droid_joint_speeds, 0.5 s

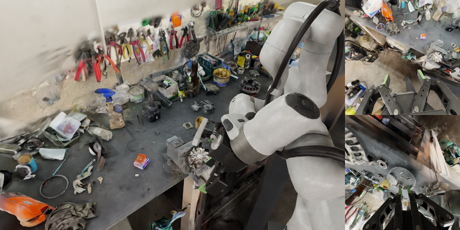R joints 20 3 20 -153 -65 138 -82, 363 -128 79, 41 -43 -80, 10 90 -43, 20. L joints 4 -63 7 -161 0 126 11, 346 356 397, 48 -2 -88, -2 -100 2, 88. Camera 324 808 997, 20 -74 -64, -96 -27 1

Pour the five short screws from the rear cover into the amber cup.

[0.05, 0.15, 0.01, 0.05, -0.34, 0.00, 0.19, 0.78, 0.00, 0.00, 0.00, 0.00, 0.00, 0.00, 0.00, 0.00]
